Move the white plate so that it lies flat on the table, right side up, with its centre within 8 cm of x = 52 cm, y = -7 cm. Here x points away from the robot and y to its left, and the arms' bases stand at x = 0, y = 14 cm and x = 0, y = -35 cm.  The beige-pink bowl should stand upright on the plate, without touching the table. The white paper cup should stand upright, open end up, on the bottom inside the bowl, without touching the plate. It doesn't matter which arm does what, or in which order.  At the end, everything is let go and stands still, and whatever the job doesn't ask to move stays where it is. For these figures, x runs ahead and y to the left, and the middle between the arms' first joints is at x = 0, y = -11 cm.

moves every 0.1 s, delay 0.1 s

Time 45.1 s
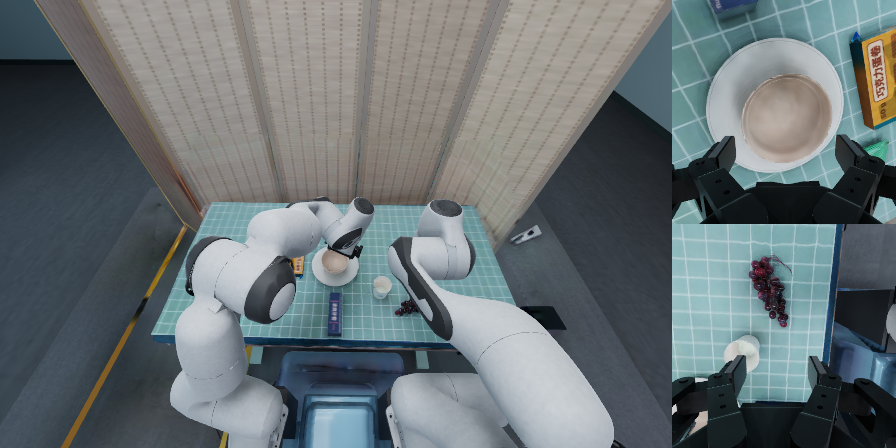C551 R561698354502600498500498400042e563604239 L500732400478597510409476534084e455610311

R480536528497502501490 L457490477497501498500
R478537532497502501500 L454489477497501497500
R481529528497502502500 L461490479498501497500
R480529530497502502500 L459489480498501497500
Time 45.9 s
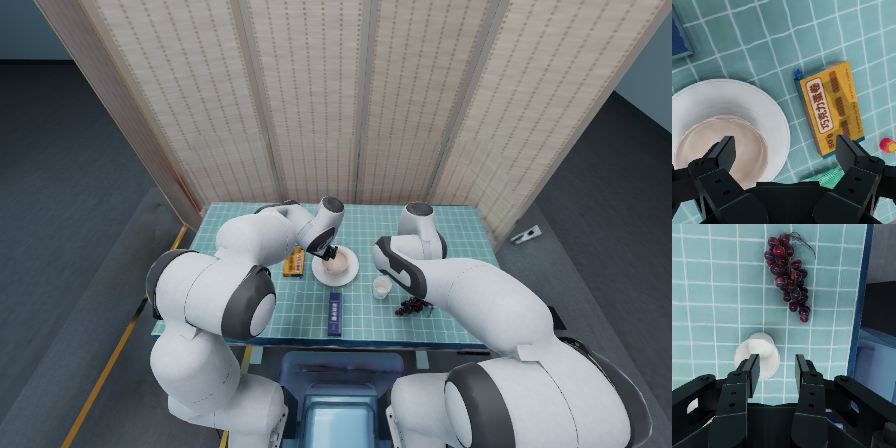C551 R555716367502600493500493400032e562598264 L476728396478597508409476534084e447604300

R479534531498502502500 L459489479499501497500
R478537533498502502500 L455489478499502497500
R481531527498502502500 L463491480499501497500
R482535525498502501500 L462490480499501497500
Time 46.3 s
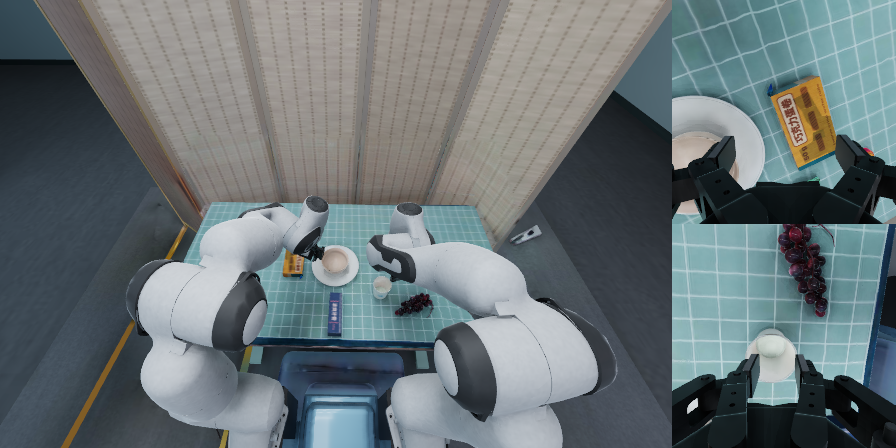C551 R551725373502600491500491400032e561599277 L464725394478597508409476534084e445602294

R484538523498502501500 L461490479499501497500
R485541522 L459490479499501497500
R487536520 L465491480499501497500
R490525516 L469492481499501497500
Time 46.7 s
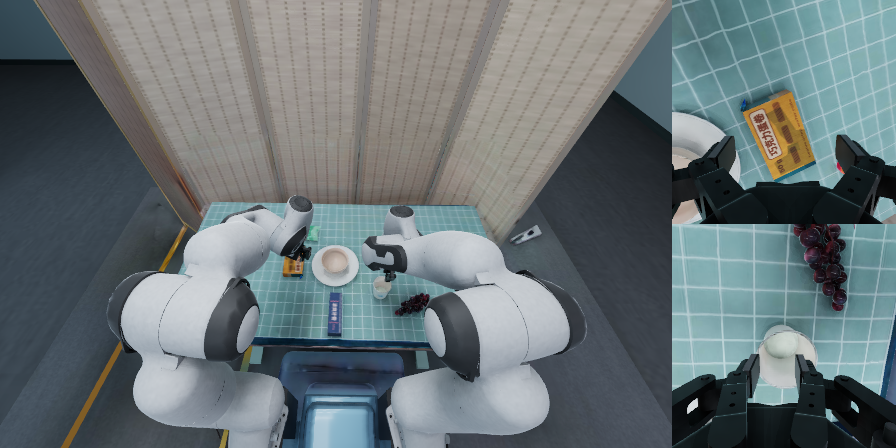C551 R548735376501599489500489401032e561600288 L452723392477597508409476534084e442600290

R492514513 L475493482499502496500
R494505511 L478494482499502496500
R495501510 L481495483499501496500
R495500508 L483495484499501497500
